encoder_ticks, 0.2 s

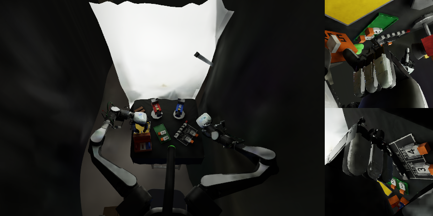R joints -35 -39 45 -127 -17 44, 424 -270 91, 0 1 -100, -92 -40 0, 97, tips 26 133 65, 32 7 74, 21 72 4, 37 72 -9, 51 70 -22. L joints 29 -69 106 89 -79 -25, 397 182 77, -73 -13 -67, 15 -99 3, 25, tips 27 -98 81, 26 -47 83, 14 -73 20, 29 -74 7, 44 -78 -6. Camera -118 18 1182, 54 2 -84, 1 -100 -1
1649,1609,2561,603,1854,2551,97,26,133,65,32,7,74,21,72,4,37,72,-9,51,70,-22,2377,1265,3250,3055,1145,1765,25,27,-98,81,26,-47,83,14,-73,20,29,-74,7,44,-78,-6

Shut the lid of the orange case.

1649,1609,2561,603,1854,2551,97,26,133,65,32,7,74,20,72,4,37,72,-9,51,70,-22,2392,1251,3254,3061,1153,1782,31,27,-98,81,26,-47,83,14,-73,20,29,-74,7,44,-78,-6
